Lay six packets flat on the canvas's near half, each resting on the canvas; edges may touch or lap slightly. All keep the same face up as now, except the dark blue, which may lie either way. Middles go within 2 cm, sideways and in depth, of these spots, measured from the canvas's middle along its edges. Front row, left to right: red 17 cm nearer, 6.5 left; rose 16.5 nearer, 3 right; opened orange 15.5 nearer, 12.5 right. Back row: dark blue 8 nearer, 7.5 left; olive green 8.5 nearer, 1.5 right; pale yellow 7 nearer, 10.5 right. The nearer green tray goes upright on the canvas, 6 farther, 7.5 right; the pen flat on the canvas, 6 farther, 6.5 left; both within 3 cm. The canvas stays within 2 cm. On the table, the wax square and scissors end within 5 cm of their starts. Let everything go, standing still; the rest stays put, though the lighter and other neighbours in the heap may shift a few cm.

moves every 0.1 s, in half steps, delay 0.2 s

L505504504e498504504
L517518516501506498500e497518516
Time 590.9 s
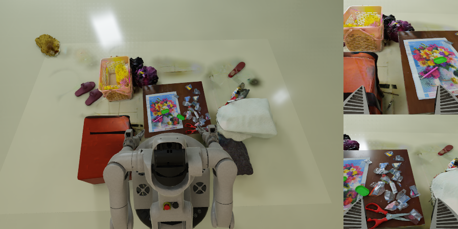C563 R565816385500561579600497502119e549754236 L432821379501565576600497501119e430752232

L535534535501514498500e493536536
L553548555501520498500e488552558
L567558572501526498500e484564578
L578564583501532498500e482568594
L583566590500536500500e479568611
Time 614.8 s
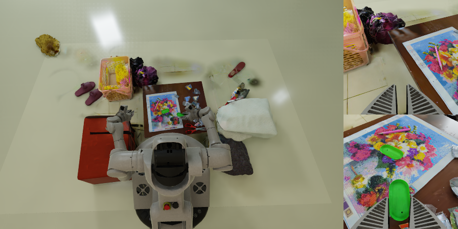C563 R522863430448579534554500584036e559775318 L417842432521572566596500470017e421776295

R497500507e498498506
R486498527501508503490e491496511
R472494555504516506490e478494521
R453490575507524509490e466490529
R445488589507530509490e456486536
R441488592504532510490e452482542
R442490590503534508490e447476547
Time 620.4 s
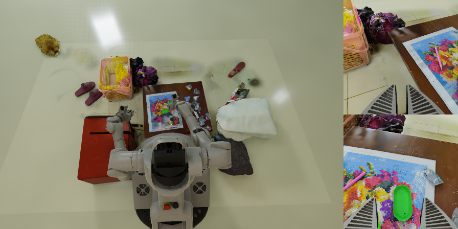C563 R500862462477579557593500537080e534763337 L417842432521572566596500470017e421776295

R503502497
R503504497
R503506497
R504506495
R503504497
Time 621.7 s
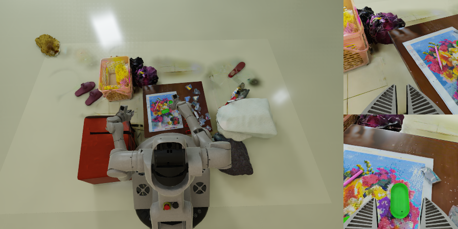C563 R501862462478579557593499536080e535764337 L417842432521572566596500470017e421776295

hold
R501498498501502503500e501506492
R507496488502512505500e497516472
R526498474502528505500e491526449
R546506448498538506500e485532428
R576510428495546507500e483534412
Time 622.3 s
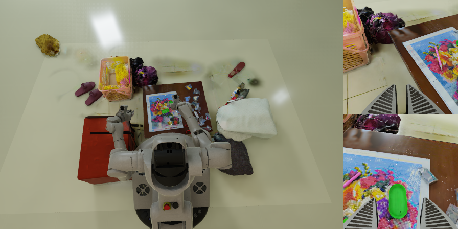C563 R503861461482577561596501528080e534766331 L417842432521572566596500470017e421776295

R605514406492552503500e483530402
R624520388489552500500e483526402
R628520383488546497500e486518409
R613518394489538495500e488512425
R573512425493524497500e493506451
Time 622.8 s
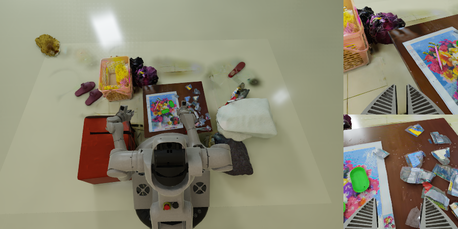C563 R527862443505580560599502489080e531772314 L417842432521572566596500470017e421776295

R529508462496510500500e497502477
R508506486
R504504495
R506502496
R506502496
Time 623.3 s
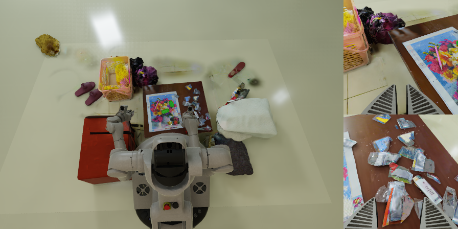C563 R539863432514582556597500475080e530774305 L417842432521572566596500470017e421776295

R506502496
R506502496
R506502496
R503502497
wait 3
R499510506496490500495
R500518515493482501495
R507512520496484500494
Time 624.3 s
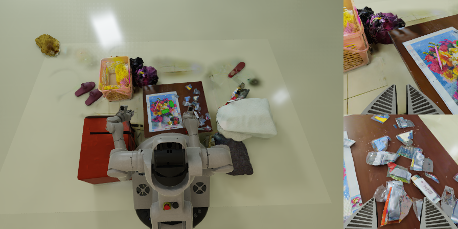C563 R540864431514582555597500476079e531774305 L417842432521572566596500470017e421776295

R508510521496494498494
R503514519496498500494
R501506518497498501494e515498526
R499504513497498501494e516500520
R505506509
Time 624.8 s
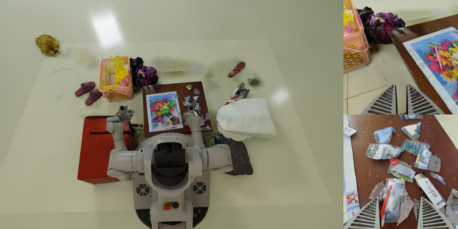C563 R540869433509585551599500483068e535774311 L417842432521572566596500470017e421776295

R499506508498500499500
R497504507
R498502506500500500495
R497500503499498502495
R497500503499498502494
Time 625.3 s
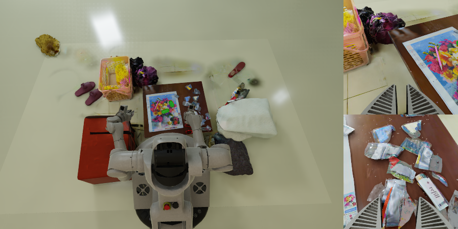C563 R541871435509586550599499483061e537774314 L417842432521572566596500470017e421776295

R495500502499498502494
R495502502500500500494
R497502501500500500494
R497500501500500500507
hold
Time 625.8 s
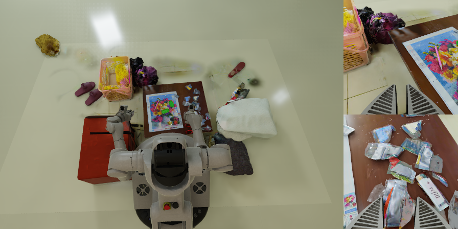C563 R541871435509586550599500483056e537774314 L417842432521572566596500470017e421776295

R497490501503498499500
R497480501506498501500
R496474498509498499500
R496472498510498498500
R498470499510500498500
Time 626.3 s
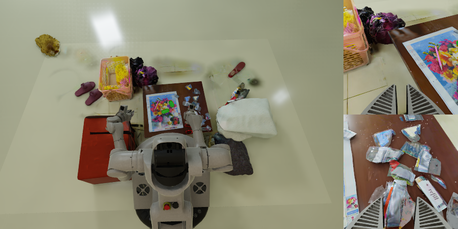C563 R541867435509585552599500483056e537774312 L417842432521572566596500470017e421776295

R504470502510500496500
R502480501508500497500e512506477
R502490501e514506488
R504496502
R498498504
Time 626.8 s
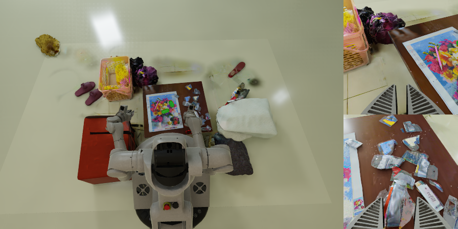C563 R540862434510581557599500483056e538776306 L417842432521572566596500470017e421776295

R497498503
R497498503
R497498503
hold
hold
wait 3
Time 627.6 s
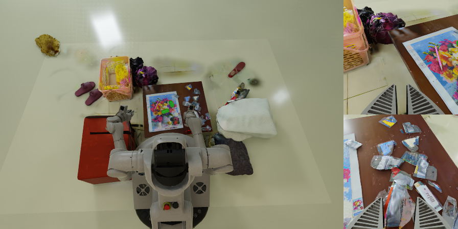C563 R540862435510581558599500483056e538776303 L417842432521572566596500470017e421776295

R454508461496488498500e492502473
R373516385487466499500e476500424
R357518356484462502500e470496411
R423514411488480503500e481496446
R487508470496496500500
R502500496
R503500499
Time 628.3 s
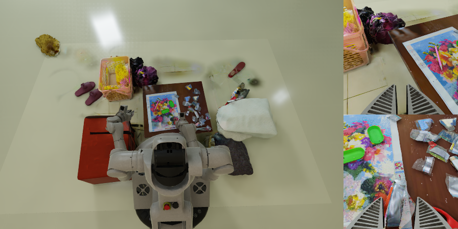C563 R519864415499585552600500503056e535776293 L417842432521572566596500470017e421776295

hold
R504500500
R504500500
R504500500
hold
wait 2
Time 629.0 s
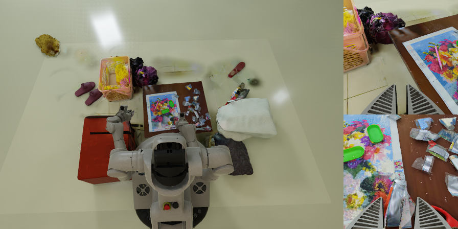C563 R519864415499585552600500503056e534776294 L417842432521572566596500470017e421776295

R502510501496500500500
R502518501494500499500
R499518502494500499500
R498514504496500500500
R498514504494500499500
R498512504
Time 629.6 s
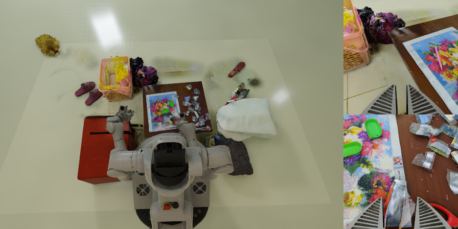C563 R520868415499587549600499503056e534776296 L417842432521572566596500470017e421776295

R498506504e514504517
R501502503497500501514e517504512
R504500506500500500513
R498498504500500500508
hold
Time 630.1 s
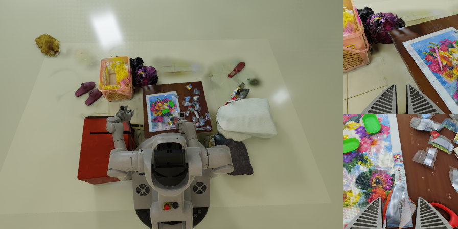C563 R519869415499588547600500502067e535776298 L417842432521572566596500470017e421776295

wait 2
R499490497502498501500
R497478497506498501500
R498474488509500499511
R499476482509500499511
R503478484509500499506
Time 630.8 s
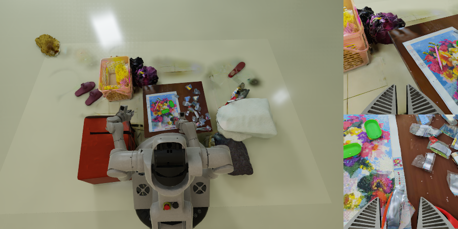C563 R519866415499587550600500503070e536776297 L417842432521572566596500470017e421776295

R505488489
R505498493
R505500498
R504500500
R503502497
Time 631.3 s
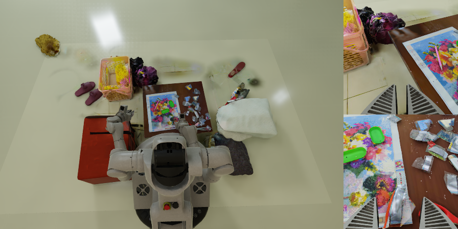C563 R519863413498584554600500502077e537776291 L417842432521572566596500470017e421776295

R503502497
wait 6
R515500515501504498500e499500513
R555504554502514496500e495500542
R604506603504528495500e490496580
R632498634509536495500e486488609
R637492639508540497500e484478624
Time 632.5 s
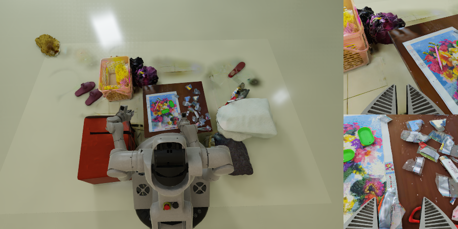C563 R530865421506584554600497493077e536775298 L417842432521572566596500470017e421776295

R618490626506540502500e485468628
R589488607504536506500e485462617
R554488582504528506500e489462593
R525488554504516506500e493474558
R506490527503506503500e495486526
